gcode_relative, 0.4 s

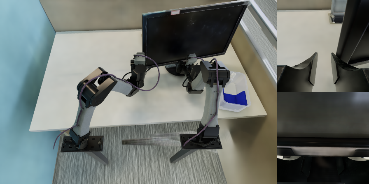R 526 -282 34, 97 23 -3, 23 -97 1, 52. L 448 13 119, 99 -1 -10, -1 -100 1, 33. Camera -193 39 870, 51 -3 -86, -2 -100 2

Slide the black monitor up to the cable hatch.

T1 G91 G1 X0.0 Y-4.2 Z-0.2 A0.0 B0.1 C0.0 S11.8
T2 G91 G1 X0.9 Y-4.3 Z-0.3 A0.1 B0.1 C0.1 S34.6
